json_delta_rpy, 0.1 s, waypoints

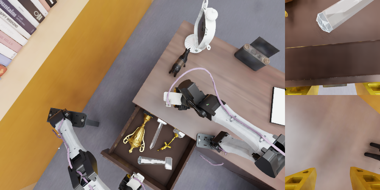R 189 -148 108, 28 39 -88, 93 11 35, 40. L -264 -5 -71, 39 -17 -90, -43 -90 -2, 43. Camera -20 -16 958, 22 4 -98, 16 -99 0

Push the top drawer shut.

{"right": {"position": {"x": 1.7, "y": -0.8, "z": 0.1}, "rotation": {"roll": 0.0, "pitch": -0.8, "yaw": -0.6}, "grip": 0.44}, "left": {"position": {"x": 0.2, "y": -0.4, "z": 0.7}, "rotation": {"roll": -0.1, "pitch": -0.2, "yaw": 0.1}}}
